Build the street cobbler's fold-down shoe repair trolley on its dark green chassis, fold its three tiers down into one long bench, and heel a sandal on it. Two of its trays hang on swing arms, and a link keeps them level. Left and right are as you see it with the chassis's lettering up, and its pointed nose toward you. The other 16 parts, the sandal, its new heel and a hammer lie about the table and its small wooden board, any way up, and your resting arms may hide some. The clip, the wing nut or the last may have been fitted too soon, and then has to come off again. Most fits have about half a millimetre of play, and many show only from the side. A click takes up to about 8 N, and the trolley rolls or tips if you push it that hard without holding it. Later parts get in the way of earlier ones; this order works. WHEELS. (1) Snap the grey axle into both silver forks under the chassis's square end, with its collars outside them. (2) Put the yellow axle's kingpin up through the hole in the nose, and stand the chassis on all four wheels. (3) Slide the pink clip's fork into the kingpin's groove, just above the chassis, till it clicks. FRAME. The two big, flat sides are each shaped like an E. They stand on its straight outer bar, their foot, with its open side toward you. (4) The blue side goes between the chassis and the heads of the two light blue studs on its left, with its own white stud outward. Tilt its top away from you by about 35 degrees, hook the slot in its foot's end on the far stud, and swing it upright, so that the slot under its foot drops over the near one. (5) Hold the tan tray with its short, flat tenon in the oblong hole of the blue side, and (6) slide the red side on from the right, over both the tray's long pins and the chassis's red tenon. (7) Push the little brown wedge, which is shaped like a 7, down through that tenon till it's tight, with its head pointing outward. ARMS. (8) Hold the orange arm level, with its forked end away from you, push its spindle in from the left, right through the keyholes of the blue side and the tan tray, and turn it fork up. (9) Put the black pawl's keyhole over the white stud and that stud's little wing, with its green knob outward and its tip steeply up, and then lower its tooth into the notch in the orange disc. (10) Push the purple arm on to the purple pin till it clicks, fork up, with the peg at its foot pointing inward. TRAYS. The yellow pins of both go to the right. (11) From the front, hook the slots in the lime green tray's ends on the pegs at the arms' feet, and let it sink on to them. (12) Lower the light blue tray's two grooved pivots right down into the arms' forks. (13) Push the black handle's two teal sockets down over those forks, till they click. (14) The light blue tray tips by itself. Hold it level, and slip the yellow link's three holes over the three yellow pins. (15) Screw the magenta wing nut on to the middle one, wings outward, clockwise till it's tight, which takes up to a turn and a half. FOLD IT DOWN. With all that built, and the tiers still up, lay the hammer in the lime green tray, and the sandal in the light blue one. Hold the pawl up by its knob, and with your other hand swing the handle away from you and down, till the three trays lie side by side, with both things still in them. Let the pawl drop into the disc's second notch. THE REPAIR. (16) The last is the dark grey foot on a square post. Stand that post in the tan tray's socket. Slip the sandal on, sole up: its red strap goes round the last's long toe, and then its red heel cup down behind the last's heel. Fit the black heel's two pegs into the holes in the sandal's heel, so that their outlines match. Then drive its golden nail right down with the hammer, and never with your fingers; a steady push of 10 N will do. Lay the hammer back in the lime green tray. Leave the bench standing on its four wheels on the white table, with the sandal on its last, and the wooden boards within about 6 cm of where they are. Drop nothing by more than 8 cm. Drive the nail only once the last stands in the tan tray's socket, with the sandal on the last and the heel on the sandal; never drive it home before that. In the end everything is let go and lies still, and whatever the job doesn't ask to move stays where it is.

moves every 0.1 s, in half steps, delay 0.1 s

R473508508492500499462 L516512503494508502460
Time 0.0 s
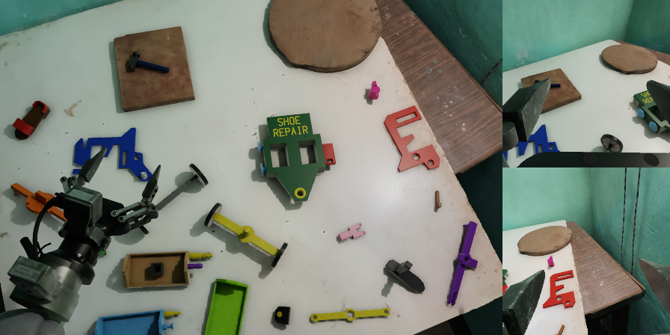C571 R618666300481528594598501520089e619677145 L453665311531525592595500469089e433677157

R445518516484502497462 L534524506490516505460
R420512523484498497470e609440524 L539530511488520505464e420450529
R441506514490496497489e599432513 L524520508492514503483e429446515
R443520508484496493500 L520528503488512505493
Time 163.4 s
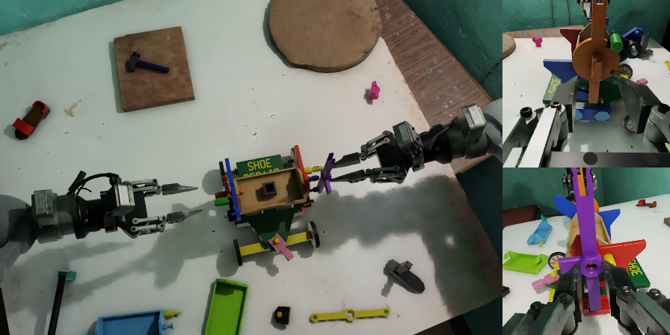C571 R531694311405525480481504598022e642652248 L475692300594525522522500403039e390621211

R502504502
hold
hold
hold
hold
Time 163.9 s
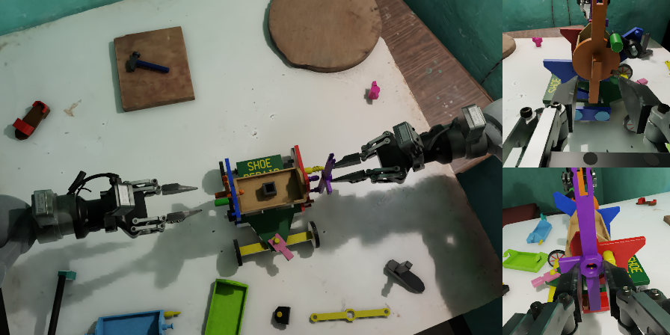C571 R532695312405526481481504598022e642652249 L475692300594525522522500403039e390621211

hold
hold
L516504503500500500486
L530508506500500500486
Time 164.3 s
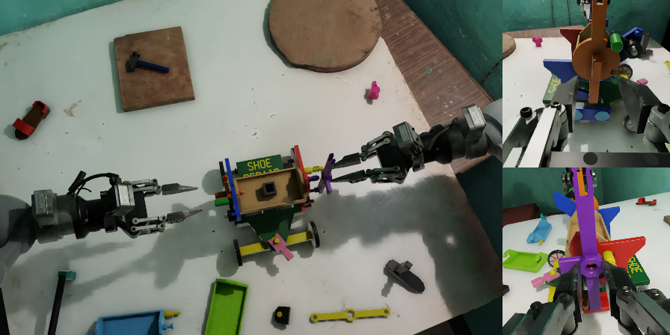C571 R532695312405526481481504598022e642652249 L475692300594525522522500403039e390621211

L538508505500502498489
L530506504
L516504501
L514502501
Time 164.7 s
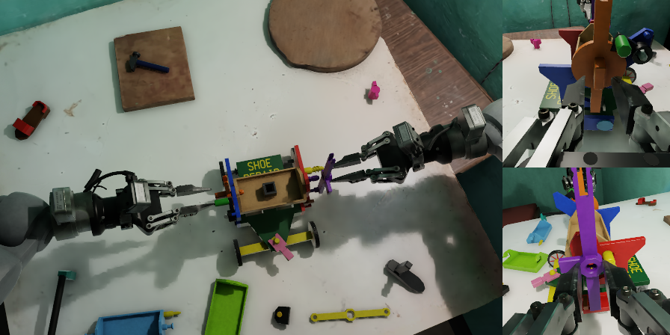C571 R532695312405526481481504598022e642652249 L481694301595524522522501403026e390623214

L514502503
L516502501
L514504501
L516504501
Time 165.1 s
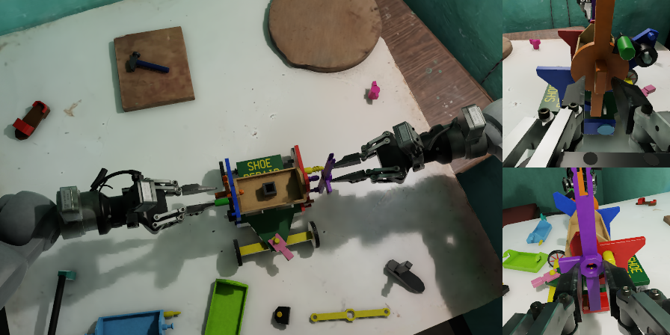C571 R532695312405526481481504598022e642652249 L484694302595524522522501403026e391624215

L518502501
L512500501
L504500498500502500475
L500500498500502502475
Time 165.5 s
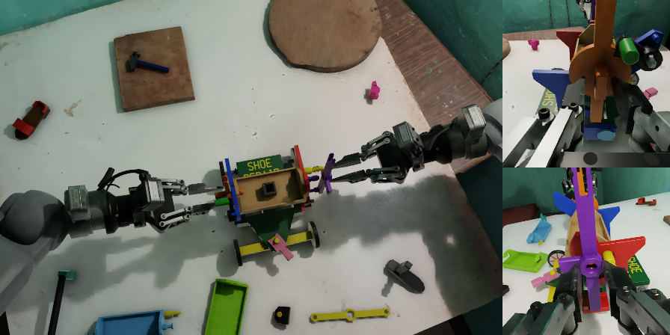C571 R532695312405526481481504598022e642652249 L486695302595524522522500402022e391625216

L500500500500500502483
L500500500500500500491
L500500500500500500491
L500500500500500500491
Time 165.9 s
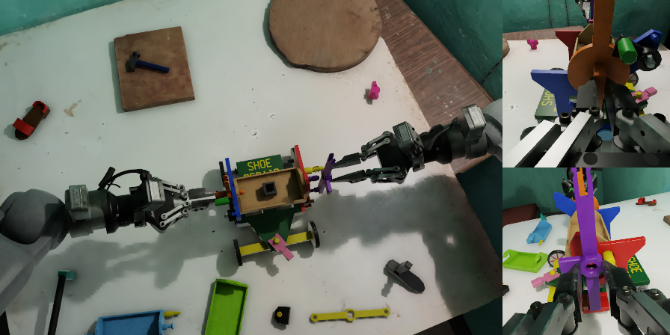C571 R532695312405526481481504598022e642652249 L486695302595524521522501402010e391625216

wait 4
R498498498
R494496498
R492496495
R492496495502500500490
R490498495
R490500493
